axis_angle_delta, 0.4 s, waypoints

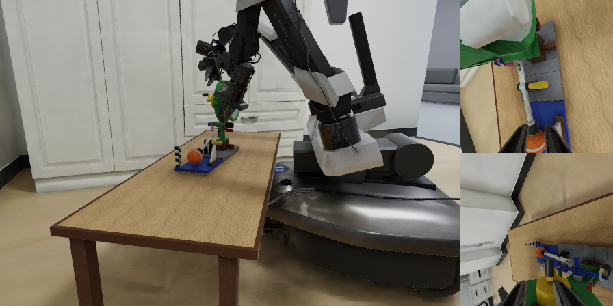R 424 -121 585, 8 75 -65, -9 -64 -76, 27. L 312 79 462, 42 -18 -89, -88 17 -45, 17. Camera 76 1048 600, 21 -95 -25, -98 -21 0

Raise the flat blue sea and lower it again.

right position: 0.0 0.0 0.0; gripper: 2.8
left position: -1.6 -2.3 1.8; rotation: -0.35 -0.90 -0.25 16.6; gripper: 1.8
